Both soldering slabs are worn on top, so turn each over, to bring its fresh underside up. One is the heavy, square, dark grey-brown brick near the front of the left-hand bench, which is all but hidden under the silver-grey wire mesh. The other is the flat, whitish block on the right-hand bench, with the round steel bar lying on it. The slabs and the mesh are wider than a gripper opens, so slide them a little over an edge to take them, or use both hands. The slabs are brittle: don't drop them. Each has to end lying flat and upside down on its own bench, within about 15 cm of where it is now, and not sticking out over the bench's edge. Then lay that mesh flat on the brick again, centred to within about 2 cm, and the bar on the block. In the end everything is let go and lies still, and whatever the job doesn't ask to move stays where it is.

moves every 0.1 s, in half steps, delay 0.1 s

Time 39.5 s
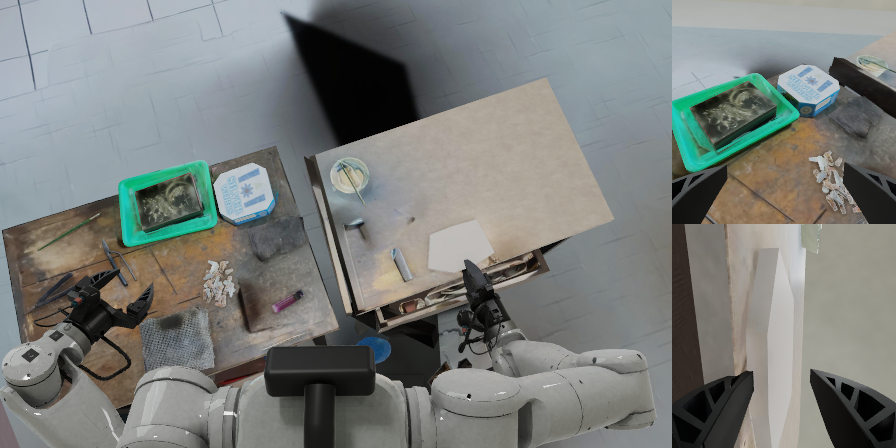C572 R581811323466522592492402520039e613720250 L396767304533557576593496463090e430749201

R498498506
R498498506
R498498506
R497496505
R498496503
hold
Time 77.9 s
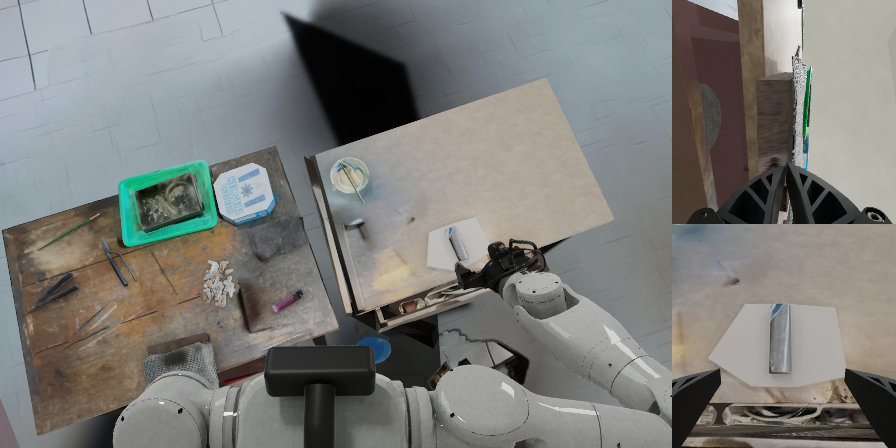C572 R581791320479581555593500536088e620685232 L419807235476519595495402519009e455718172

L494500525
L492498529
L490498532
L489498534
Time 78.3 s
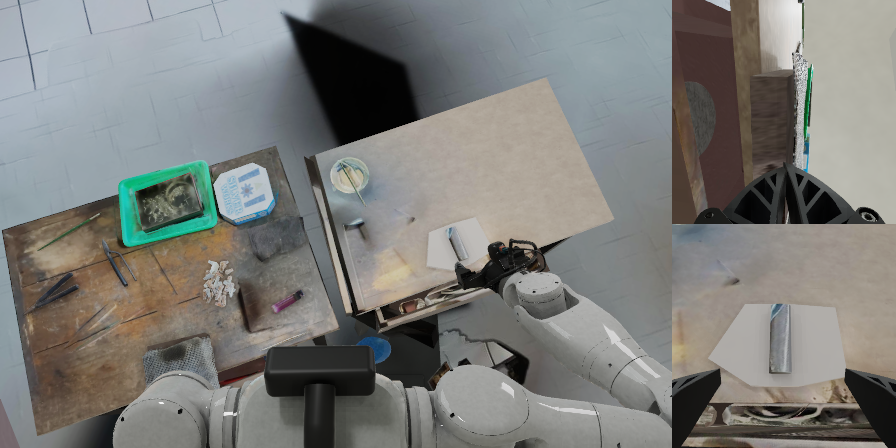C572 R581791320479581555593500536088e620685232 L418807241477519595495402519007e455719172

L489496536
L488496538
L487496540
L487496542
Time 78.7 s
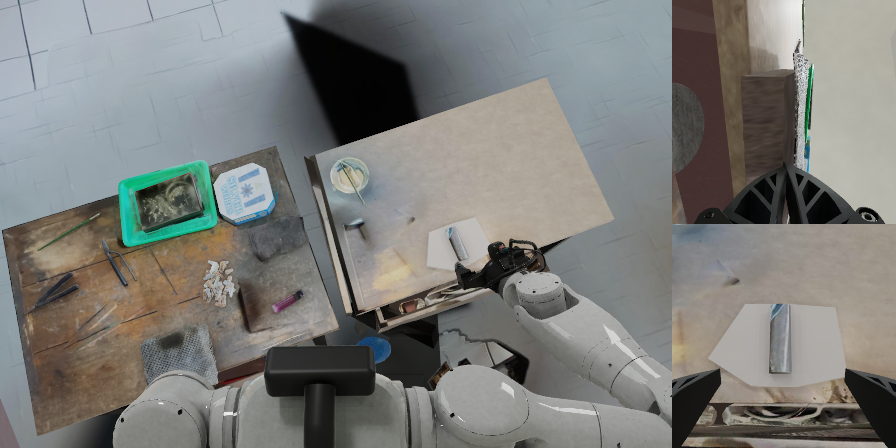C572 R581791320479581555593500536088e620685232 L416807247477520595495402519006e455719173

L489496541
L488496538
L489496534
L489498529
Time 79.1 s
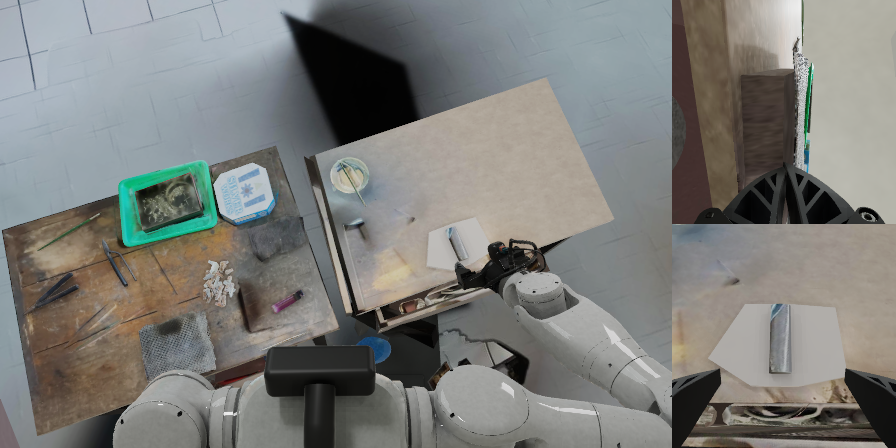C572 R581791320479581555593500536088e620685232 L414807256477520595495402519006e455721173

L491498516
L494496505
L496498502
L496498502
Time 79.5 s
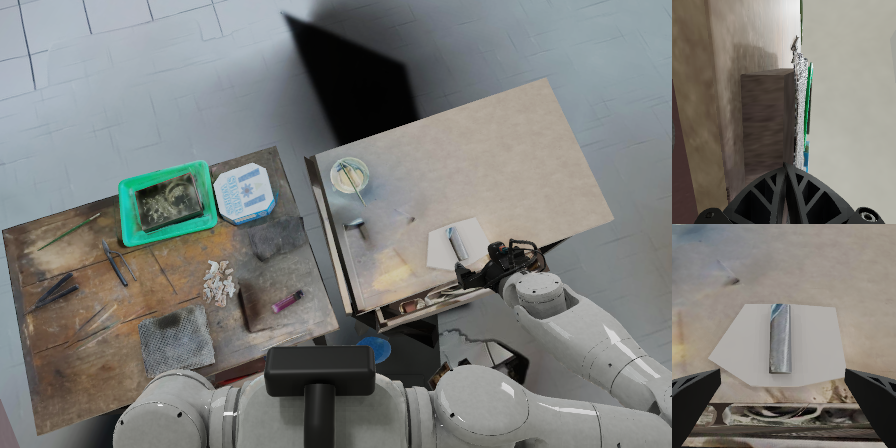C572 R581791320479581555593500536088e620685232 L414807258477519595495402519006e455722174

L496498499
L496498499
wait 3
L502498494
L503496485
L507486469496500499515
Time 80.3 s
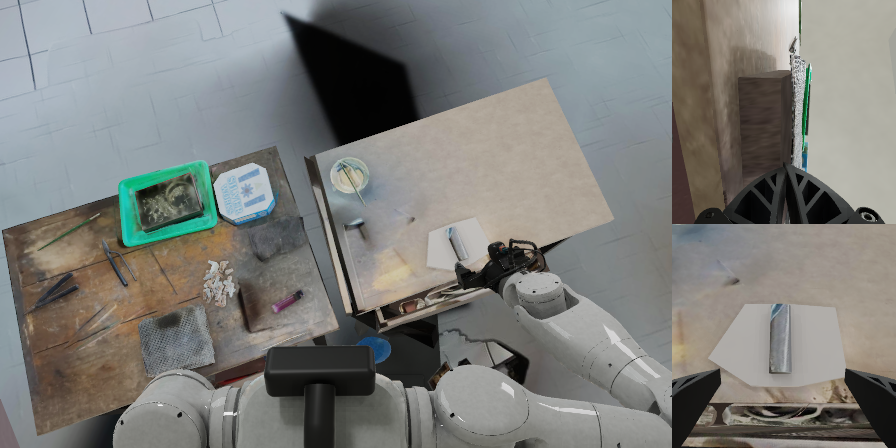C572 R581791320479581555593500536088e620685232 L413806257476518595496402518006e455721173

L512478452491500499515
L514460449488500496540
L514450451485500494540
L510456461488498496540
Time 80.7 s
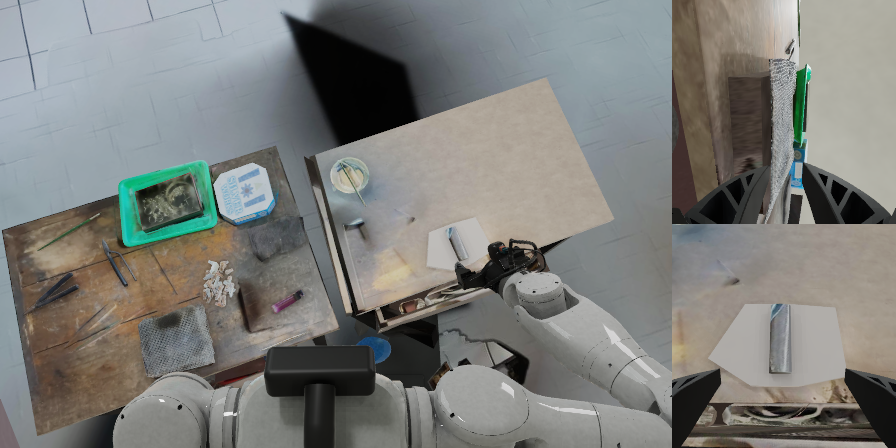C572 R581791320479581555593500536088e620685232 L415798250477525594494403524052e457711170

L506470470490498498538
L504488483494500498525
L504496491497500500510
L503502495
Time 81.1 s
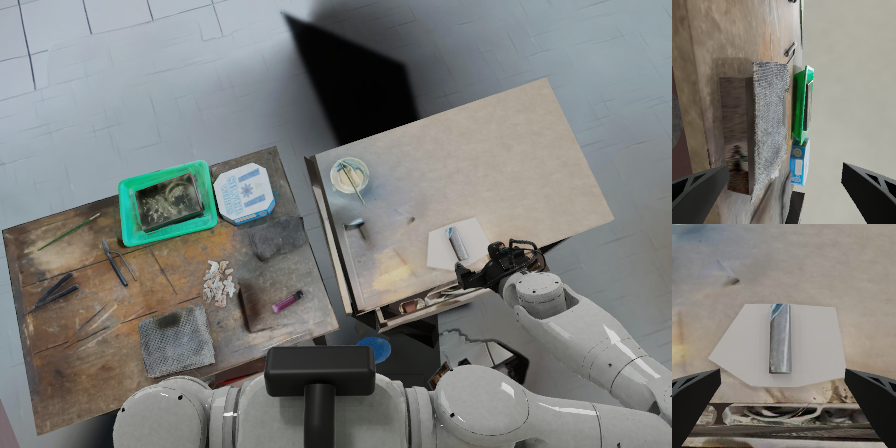C572 R581791320479581555593500536088e620685232 L416795246477529593493404528089e460703168

L502502497
L502502497
L502502497
L502502497
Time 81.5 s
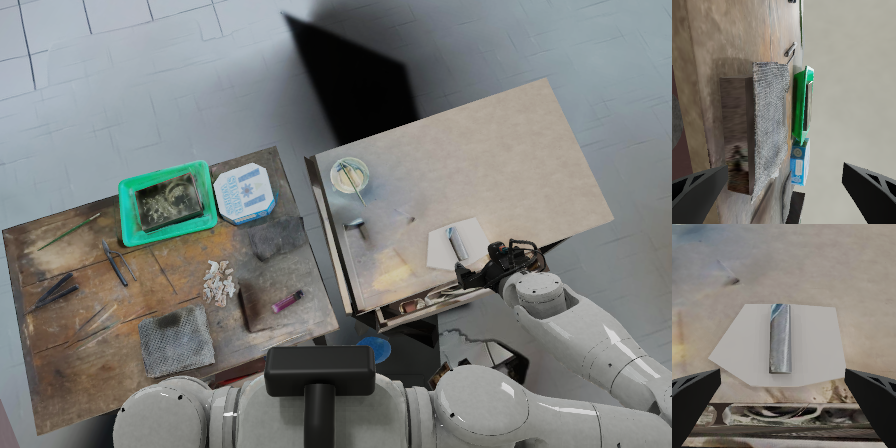C572 R581791320479581555593500536088e620685232 L416795246477529593493404528089e460703168

hold
hold
hold
hold
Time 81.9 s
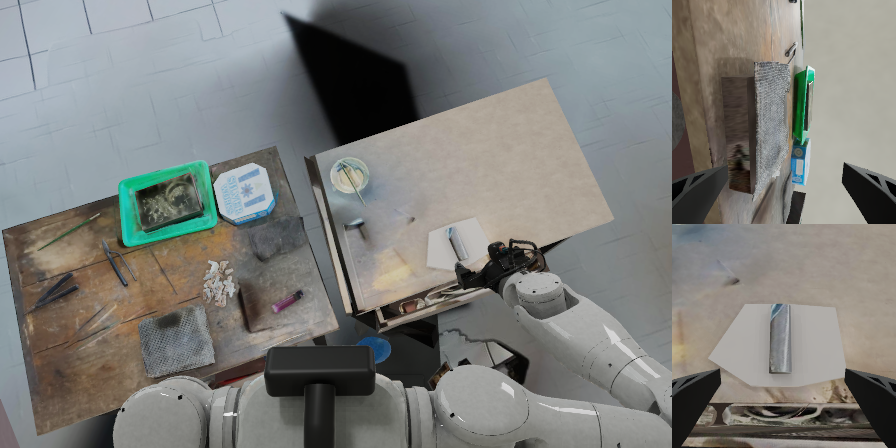C572 R581791320479581555593500536088e620685232 L416795246477529593493404528089e460703168

hold
hold
hold
hold
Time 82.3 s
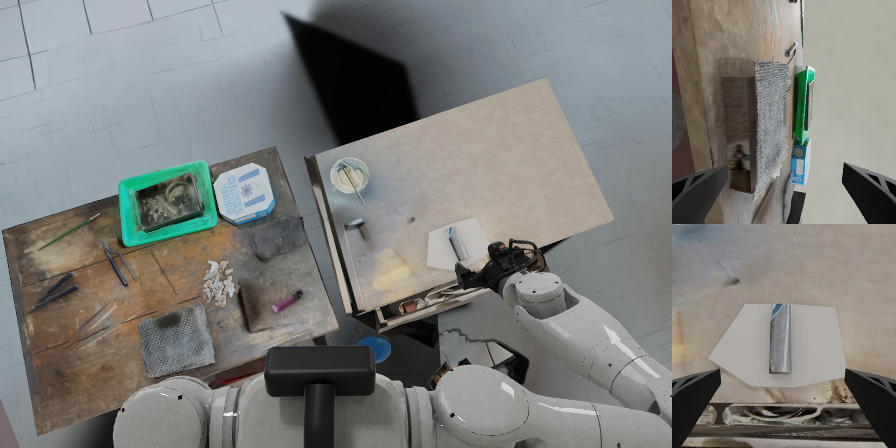C572 R581791320479581555593500536088e620685232 L416795246477529593493404528089e460703168

done
